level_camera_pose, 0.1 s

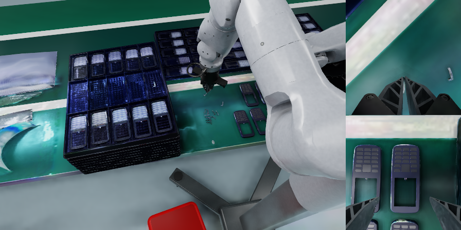R 388 704 594, -4 97 25, 99 0 17, 65. L 134 729 602, 2 100 4, 83 0 -56, 3. Camera 762, -1 83 56, 100 1 0
R597676398496597525599500517065 L534682400502600504583500444003

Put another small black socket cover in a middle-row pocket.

R597676398496597525599500517066 L533679400502600504583500444000
